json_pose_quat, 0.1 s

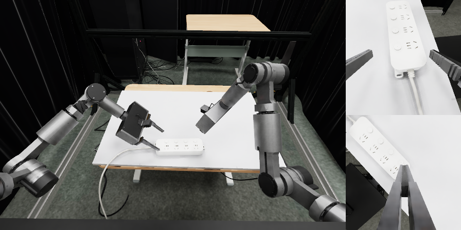R 566 -110 123, 23 25 -94, 74 -67 0, 0. L 566 67 53, -8 -70 -71, -99 12 0, 91. Base. Head 0 45. Camera 142 0 626, 71 1 -71, 1 -100 -1
{"right": {"position": [0.566, -0.110, 0.123], "rotation": [0.072, -0.901, -0.398, -0.157], "gripper": 0.000}, "left": {"position": [0.566, 0.067, 0.053], "rotation": [0.285, 0.613, -0.692, 0.254], "gripper": 0.091}, "base": [0.000, 0.000, 0.000], "head": [0.000, 0.785]}

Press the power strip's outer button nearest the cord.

{"right": {"position": [0.566, -0.113, 0.123], "rotation": [0.072, -0.901, -0.397, -0.157]}, "left": {"position": [0.566, 0.086, 0.082], "rotation": [0.285, 0.612, -0.692, 0.254], "gripper": 0.092}, "head": [0.000, 0.783]}
